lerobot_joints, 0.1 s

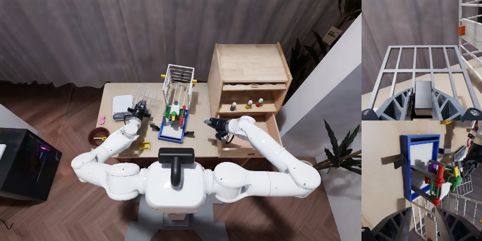R joints -28 2 14 -126 -31 -28 22, 381 -172 231, 42 61 -67, 10 71 70, 29. L joints 62 -35 -28 -91 -49 -8 25, 576 230 129, 97 -18 -18, -22 -95 -21, 18. Camera -173 -10 1274, 48 -1 -88, 1 -100 1
{"right_j1.pos": -27.8, "right_j2.pos": 2.4, "right_j3.pos": 13.7, "right_j4.pos": -126.2, "right_j5.pos": -30.9, "right_j6.pos": -28.0, "right_j7.pos": 21.8, "right_grip.pos": 34, "left_j1.pos": 61.6, "left_j2.pos": -35.2, "left_j3.pos": -28.3, "left_j4.pos": -91.4, "left_j5.pos": -48.8, "left_j6.pos": -8.3, "left_j7.pos": 24.7, "left_grip.pos": 21}

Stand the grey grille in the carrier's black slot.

{"right_j1.pos": -28.2, "right_j2.pos": -2.1, "right_j3.pos": 13.1, "right_j4.pos": -123.1, "right_j5.pos": -44.5, "right_j6.pos": -33.2, "right_j7.pos": 9.1, "right_grip.pos": 35, "left_j1.pos": 70.1, "left_j2.pos": -29.1, "left_j3.pos": -28.5, "left_j4.pos": -97.2, "left_j5.pos": -33.4, "left_j6.pos": -23.5, "left_j7.pos": 31.1, "left_grip.pos": 0}
